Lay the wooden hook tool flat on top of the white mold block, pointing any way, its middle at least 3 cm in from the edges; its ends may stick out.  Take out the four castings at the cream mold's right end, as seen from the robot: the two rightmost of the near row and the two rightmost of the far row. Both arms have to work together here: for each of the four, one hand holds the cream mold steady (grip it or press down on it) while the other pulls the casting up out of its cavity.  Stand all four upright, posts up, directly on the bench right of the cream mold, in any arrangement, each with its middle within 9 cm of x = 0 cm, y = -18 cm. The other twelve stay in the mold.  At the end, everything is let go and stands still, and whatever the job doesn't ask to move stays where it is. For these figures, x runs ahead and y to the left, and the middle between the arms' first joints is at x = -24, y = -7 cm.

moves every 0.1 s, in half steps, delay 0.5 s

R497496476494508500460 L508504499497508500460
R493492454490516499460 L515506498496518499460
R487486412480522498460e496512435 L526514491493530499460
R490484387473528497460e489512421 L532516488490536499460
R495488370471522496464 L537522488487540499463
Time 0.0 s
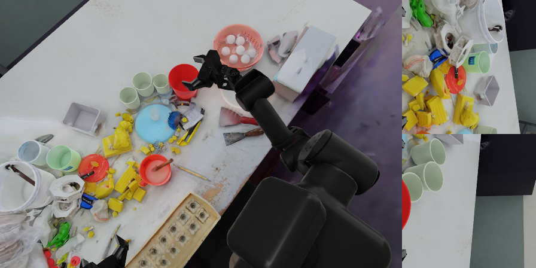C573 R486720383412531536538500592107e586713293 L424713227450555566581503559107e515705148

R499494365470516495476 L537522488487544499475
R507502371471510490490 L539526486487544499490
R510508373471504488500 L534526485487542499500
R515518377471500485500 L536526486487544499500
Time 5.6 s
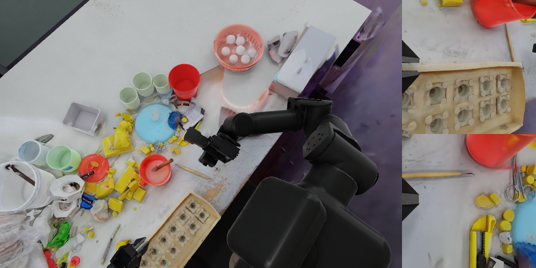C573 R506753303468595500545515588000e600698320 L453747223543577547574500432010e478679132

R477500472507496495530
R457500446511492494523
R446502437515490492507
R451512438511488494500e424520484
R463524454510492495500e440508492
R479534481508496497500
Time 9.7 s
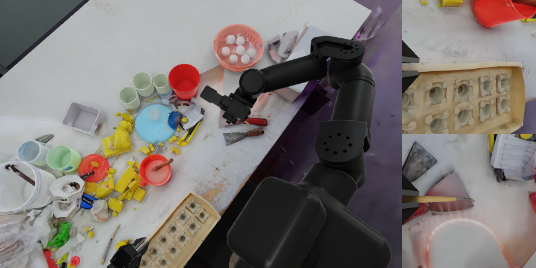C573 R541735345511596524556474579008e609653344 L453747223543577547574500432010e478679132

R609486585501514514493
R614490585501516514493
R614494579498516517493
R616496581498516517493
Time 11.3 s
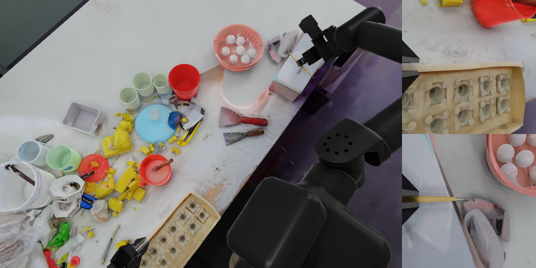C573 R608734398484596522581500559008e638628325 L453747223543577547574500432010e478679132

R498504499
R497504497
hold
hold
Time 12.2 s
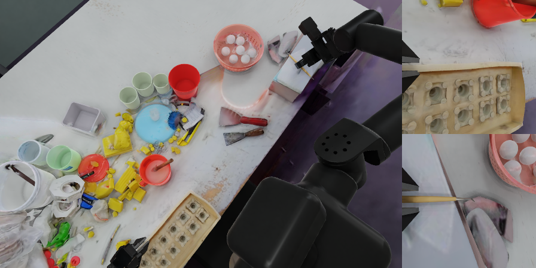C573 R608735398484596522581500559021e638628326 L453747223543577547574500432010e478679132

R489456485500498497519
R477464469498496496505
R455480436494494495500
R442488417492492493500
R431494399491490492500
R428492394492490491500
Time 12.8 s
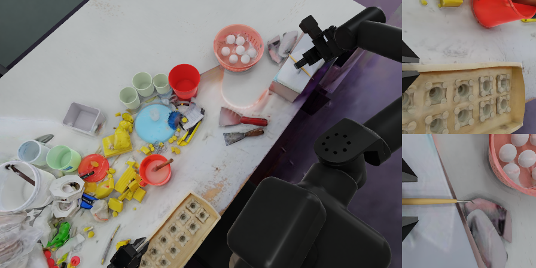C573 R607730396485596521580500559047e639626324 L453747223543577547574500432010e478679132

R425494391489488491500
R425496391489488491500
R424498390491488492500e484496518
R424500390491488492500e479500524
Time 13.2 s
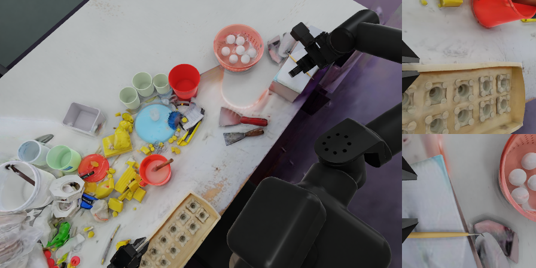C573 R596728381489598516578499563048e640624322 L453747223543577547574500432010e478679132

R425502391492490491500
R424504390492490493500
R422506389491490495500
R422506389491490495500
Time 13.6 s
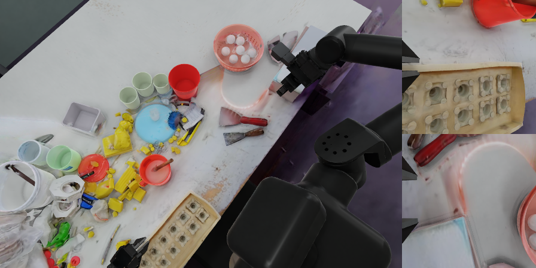C573 R581727359495599509573498568048e639624323 L453747223543577547574500432010e478679132

R419506389493492496500
R419508389493492496500
R422508389493492496500
R419510389493494499500
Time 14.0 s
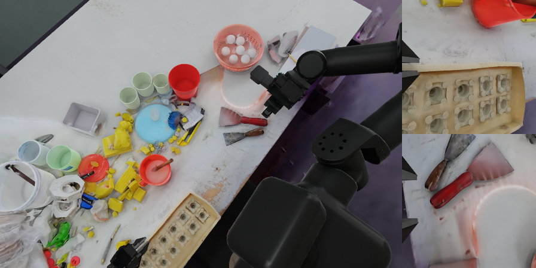C573 R566728337501600503569497572048e633629330 L453747223543577547574500432010e478679132

R421512387494494500500
R422512386494494500500
R422512386494496500500
R422514389e355558511
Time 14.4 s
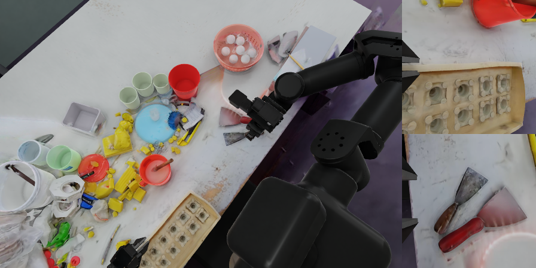C573 R550730315505600500566497575048e621645339 L453747223543577547574500432010e478679132

R421512393
R420512400502498504500
R421512399502500507500
R424514396
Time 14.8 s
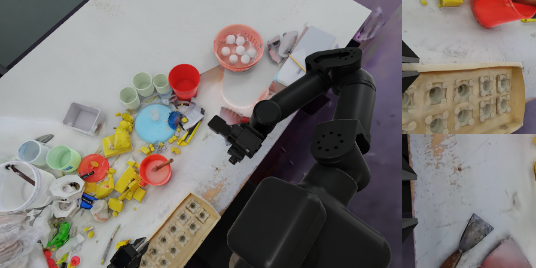C573 R535732293506600497565499576048e600665343 L453747223543577547574500432010e478679132

R425512394503500505500e346508439
R425510394503502505500e356502424
R434506402503502505500
R442502409503502505500
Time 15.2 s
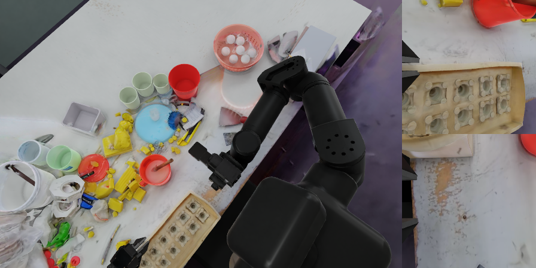C573 R519735271504600495566501575048e569673340 L453747223543577547574500432010e478679132

R454516425e426498430
R462530440502502504500
R471536469
R483534480
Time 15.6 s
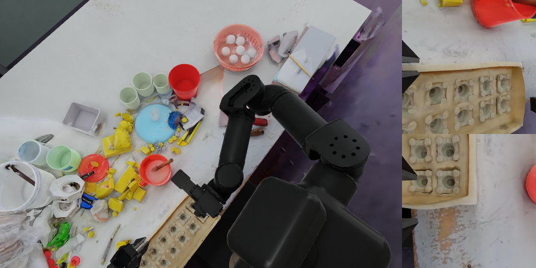C573 R505737250501600497567502574048e543676328 L453747223543577547574500432010e478679132

R491528492e477480487
R494518495e475472492
R490506505
R495502503
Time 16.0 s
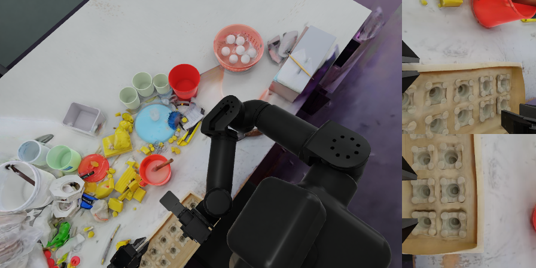C573 R497741237498600497568503574048e531676316 L453747223543577547574500432010e478679132

R497500503
R497500503
R496500505
R496500502
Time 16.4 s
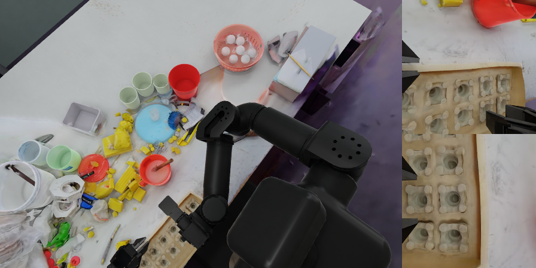C573 R496745235498600498568503574048e528675313 L453747223543577547574500432010e478679132

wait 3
R500510500
R500520500
R503522497
R504518495
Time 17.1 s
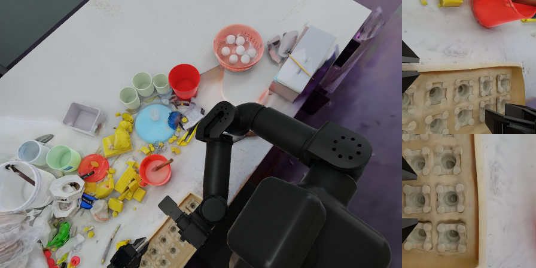C573 R496745236498600498568503574048e528675313 L453747223543577547574500432010e478679132

R502514494e494494495
R503516497e493494496
R499514502
R500516503
R501510498
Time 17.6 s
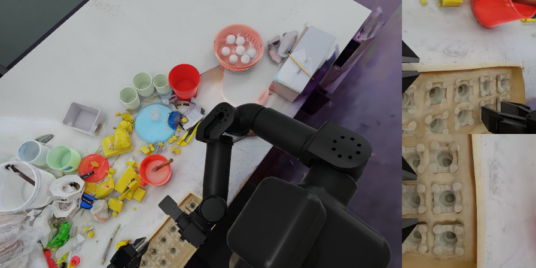C573 R496749236498600498568503573048e528675312 L453747223543577547574500432010e478679132

R503504497498500499478
R503502497498500499478
R503500497500500500485
R501502498500500500489
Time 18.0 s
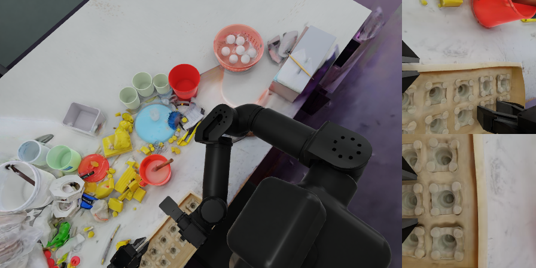C573 R495751236497600498568503573048e527675312 L453747223543577547574500432010e478679132

R501502498500498500489
R503502500500498500489
R503502500
R501500498
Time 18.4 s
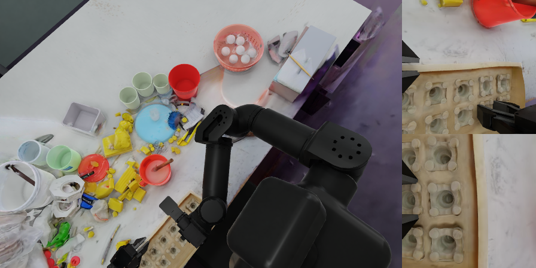C573 R496752235498600498568503573038e527675312 L453747223543577547574500432010e478679132

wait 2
R500488500
R497474503
R496464502
R497460500
R497444503
R499428504
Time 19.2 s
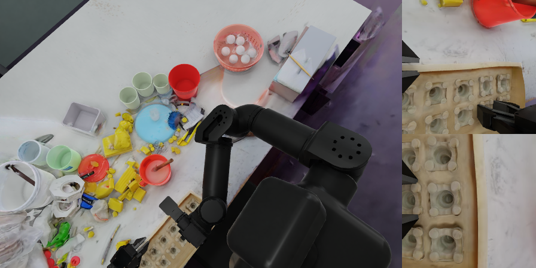C573 R496752235498600498568503574038e527675312 L453747223543577547574500432010e478679132

R505430518e492448525
R516440533e500444537
R532464563
R549482581
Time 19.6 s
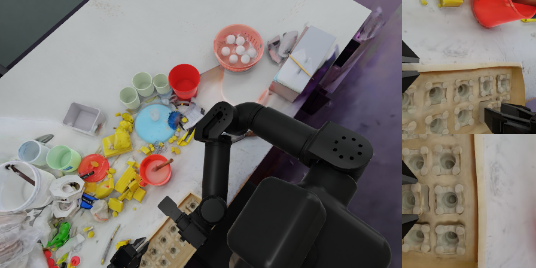C573 R496744236499600498567502574038e526671314 L453747223543577547574500432010e478679132

R563496598
R567498602e582450588
R569498606e595442586
R569496609
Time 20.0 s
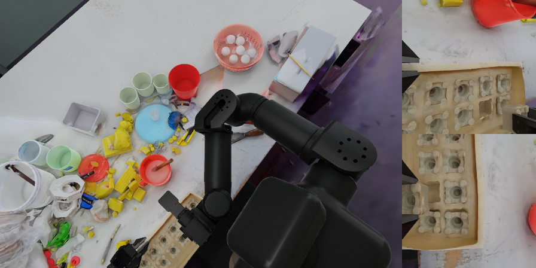C573 R500732242498600497567504574038e529663321 L453747223543577547574500432010e478679132

R568502608
R568506605
R558526588
R547546574
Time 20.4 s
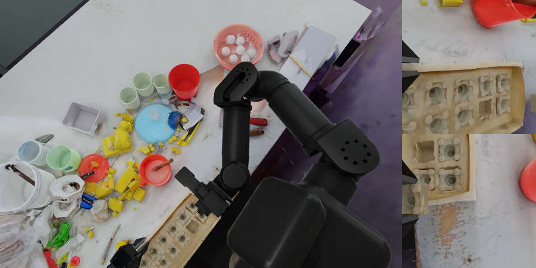C573 R513732261498600497567504574038e545656337 L453747223543577547574500432010e478679132

R533570550
R521586534
R514584515
R509576505e492548491
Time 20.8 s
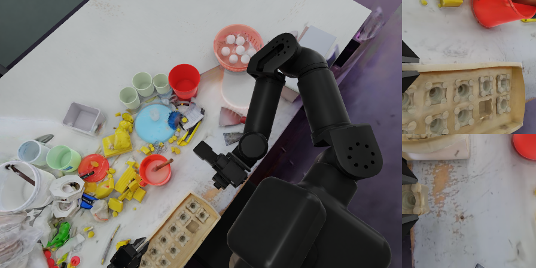C573 R526735281497600497567504574038e567649348 L453747223543577547574500432010e478679132

R502558501e494542492
R501544498
R498526499
R499518502
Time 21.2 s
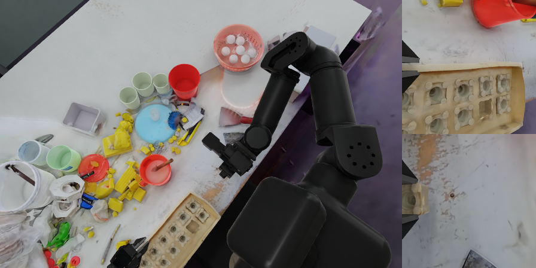C573 R530750288497600497567504574038e575651349 L453747223543577547574500432010e478679132

R499508502500502500514
R499502502501502498512
R497500500500500500509
R496500502
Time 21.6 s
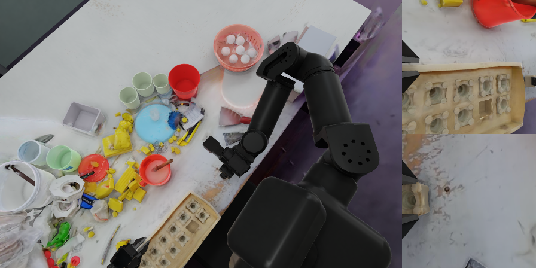C573 R531759288498600497567503574038e574657348 L453747223543577547574500432010e478679132

hold
R497500503
hold
hold
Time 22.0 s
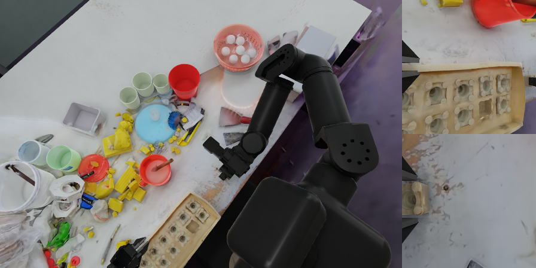C573 R531760288498600497568503574048e573658348 L453747223543577547574500432010e478679132

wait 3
R500480500
R500460500
R492428491500500500500
R485408484
R464416465
R450434454502500501500e444502491
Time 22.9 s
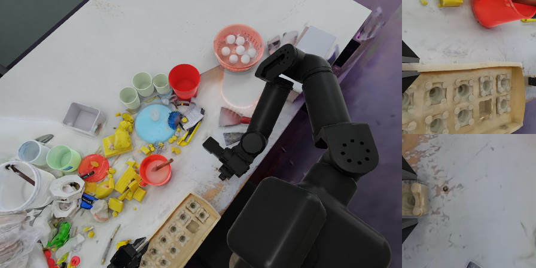C573 R531759288498600498567503574048e574656348 L453747223543577547574500432010e478679132

R432460429e403524474
R421478411
R415492406
R413498405
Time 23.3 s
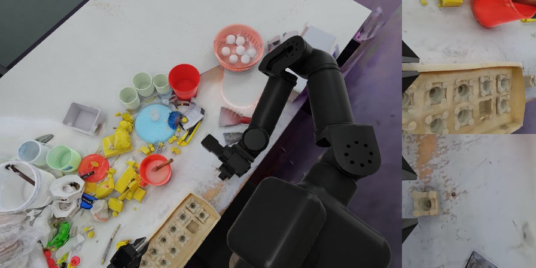C573 R528744286499600498568502573048e571653348 L453747223543577547574500432010e478679132

R415500406500498500500
R413500408e398520419
R421502414
R427504425500500500500
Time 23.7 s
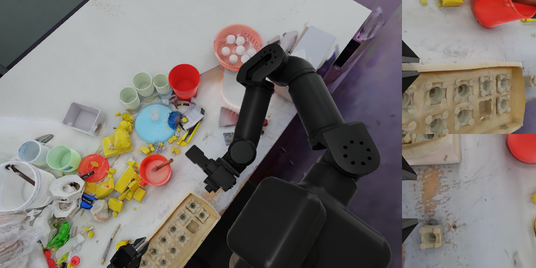C573 R513738271499600499568501573048e552656341 L453747223543577547574500432010e478679132

R447524442
R462540456
R484544475
R496540486
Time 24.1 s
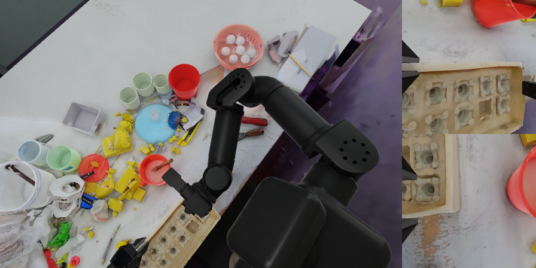C573 R494739252499600500568501574048e532662326 L453747223543577547574500432010e478679132

R502530494e506528490
R504520495e508526494
R505510497
R501504498
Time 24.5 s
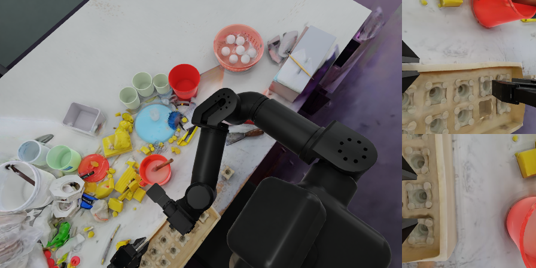C573 R486744245499600500568501573048e526665317 L453747223543577547574500432010e478679132

hold
R503502497
R504502498
R504500498
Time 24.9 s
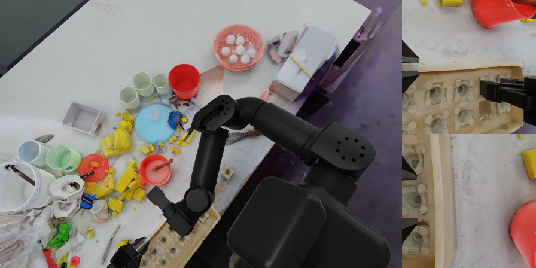C573 R486748244499600500568501573048e526669315 L453747223543577547574500432010e478679132

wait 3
R503506497
R503512497
R503510497
R501510498
R498514499
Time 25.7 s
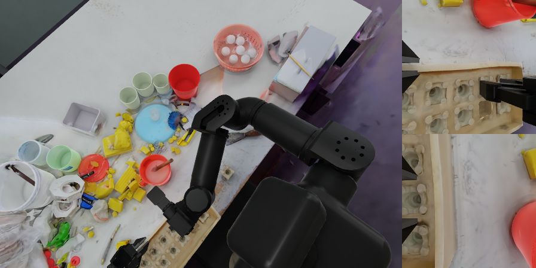C573 R487749244499600499568501574048e526669315 L453747223543577547574500432010e478679132

R500516500
R498510499501500498478
R500504497501500498478
R500500497500500500484
R502502501500500500489
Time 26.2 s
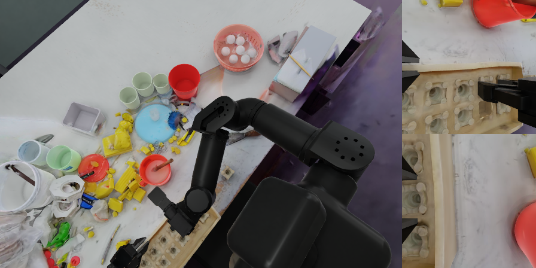C573 R487751244499600499568501573048e526670315 L453747223543577547574500432010e478679132

R502502501500500500489
R502502501500500500489
hold
hold
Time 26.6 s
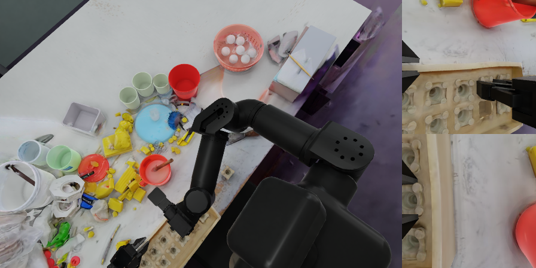C573 R487752243500600500568500574038e526671314 L453747223543577547574500432010e478679132

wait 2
R500488500
R501474498
R501462498
R501460498
R502444501
R502428501
R504430517
R512438532
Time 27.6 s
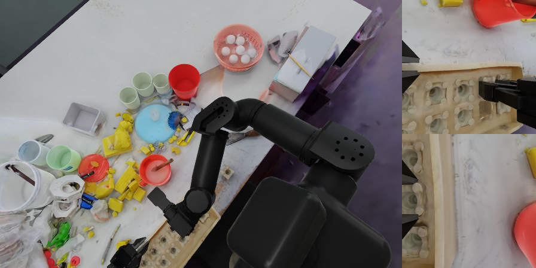C573 R487748243499600500568501574038e526669315 L453747223543577547574500432010e478679132

R531464562
R542480580
R554494599
R559496605e587454582
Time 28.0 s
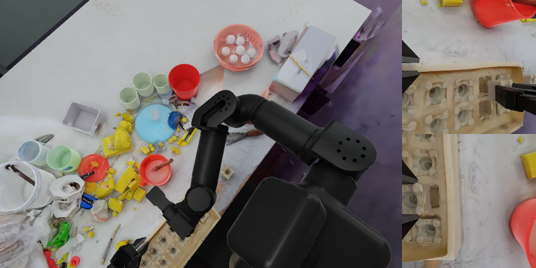C573 R489737244500600500567500574038e527665320 L453747223543577547574500432010e478679132

R561496610e600450577
R559494611
R559500608
R559506605
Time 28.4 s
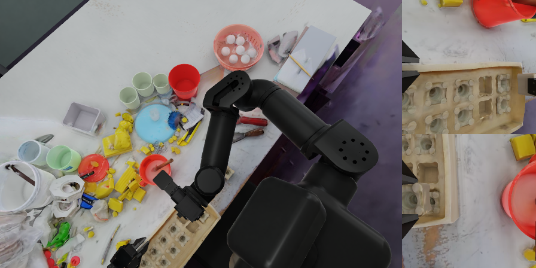C573 R497733259500600499568501574038e538659332 L453747223543577547574500432010e478679132

R550526589
R540544573
R527570548
R516584533
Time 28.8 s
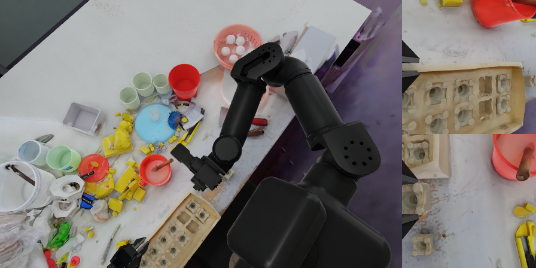C573 R510733281500600499567501574038e558652345 L453747223543577547574500432010e478679132

R512584513
R505574504
R500556500
R499542502
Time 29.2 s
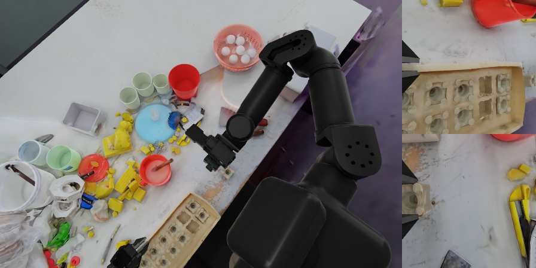C573 R518741295499600500568501574038e574651349 L453747223543577547574500432010e478679132

R497526500e498522493
R497518500e501518496
R497508500500500500514
R496502502500500500508
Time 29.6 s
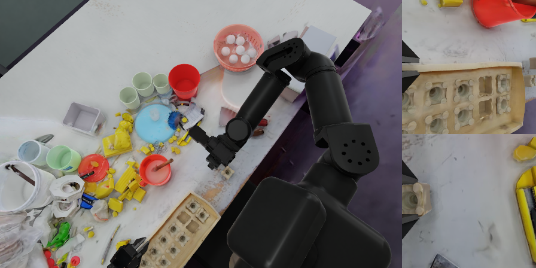C573 R519756297500600499568501574038e573656348 L453747223543577547574500432010e478679132

R497500500500500500505
R496498499
R496498499
R496498499
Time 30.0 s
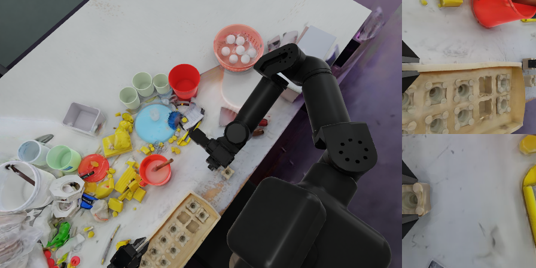C573 R520760297500600500568500573040e573659348 L453747223543577547574500432010e479679132

hold
hold
hold
hold
R500482500500496500500
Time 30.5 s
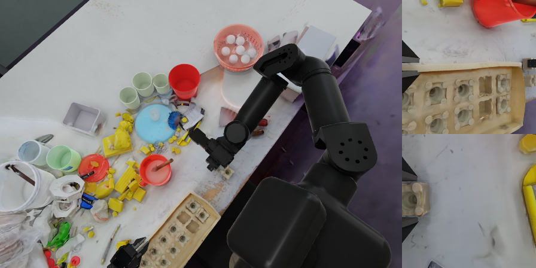C573 R519760297500600500568500573046e573659348 L453747223543577547574500432010e479679132

R500462500500492500500
R496438499500472503500
R496426499500456503500
R490426494502450504500
R486432485502448504500
R484444467500446503500e463476497
R482454454500448503500e451484492
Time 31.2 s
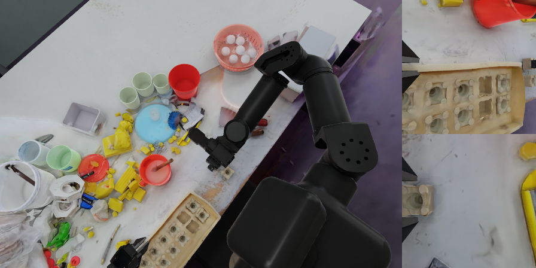C573 R520754296501600499560500580046e572655348 L453747223543577547574500432010e479679132

R479470439500448503500
R477478432500446503500
R475488422500446503500
R472494417500446503500
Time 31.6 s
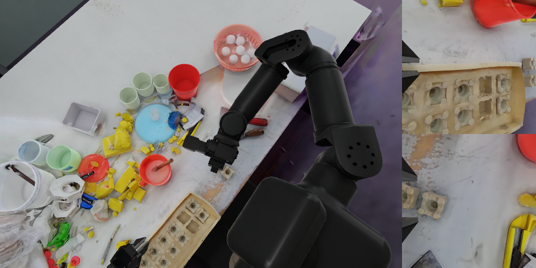C573 R519741292500600499526501597046e567647349 L453747223543577547574500432010e479679132

R473498412500446503500
R473500412500446503500
R475500411500446503500e412516428
R473498410500446503500e419522423
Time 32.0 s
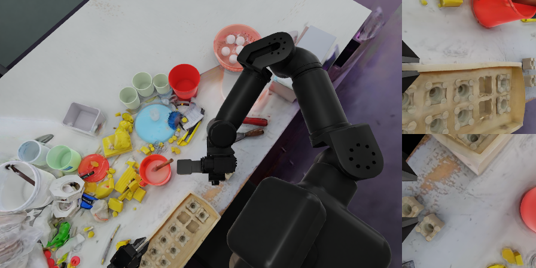C573 R515736279499600499489501599046e552645343 L453747223543577547574500432010e479679132

R478504414499452502500
R478508422499458502500
R485530450500474500500
R491548471500486500500e489564467
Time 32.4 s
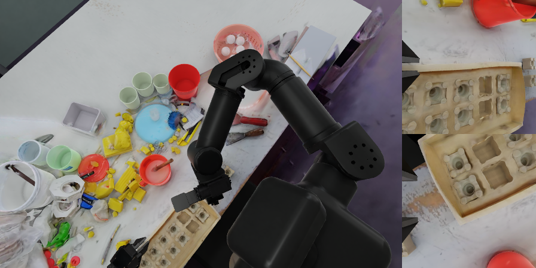C573 R510736261498600499451500587046e533646331 L453747223543577547574500432010e479679132

R501552490e509572487
R506544490
R501528496
R503520500
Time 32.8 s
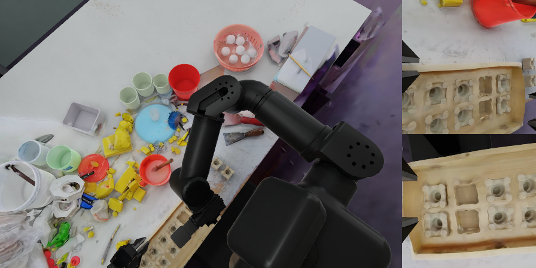C573 R506739246498600497428500570046e522651319 L453747223543577547574500432010e479679132

R502510501e510528501
R502504501e510524501
hold
hold
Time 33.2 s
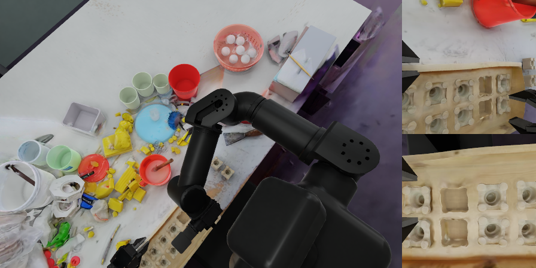C573 R506747245498600498427500568046e522660315 L453747223543577547574500432010e479679132

hold
hold
hold
R499506502
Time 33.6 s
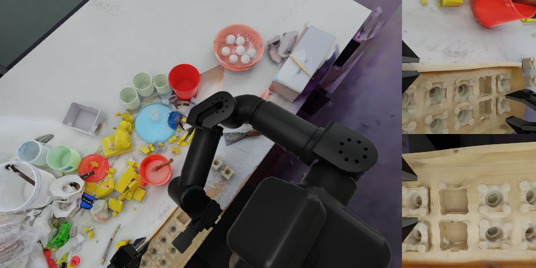C573 R506748245498600498426500568046e523663315 L453747223543577547574500432010e479679132

R499512502
R502516501
R503516503e514534499
R503516503e517538499
R503512497
R501506496500500500481
R501504498500500500481
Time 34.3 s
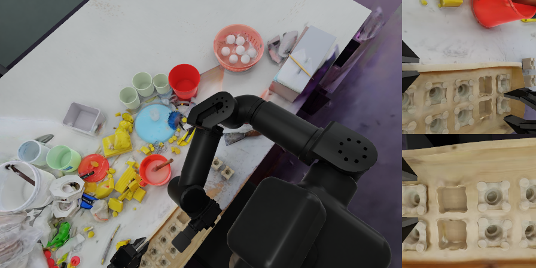C573 R505750245498600498427500568046e524665315 L453747223543577547574500432010e479679132

R501502498500500500487
R501502498500500500489
R501502498500500500489
R501502498500500500489
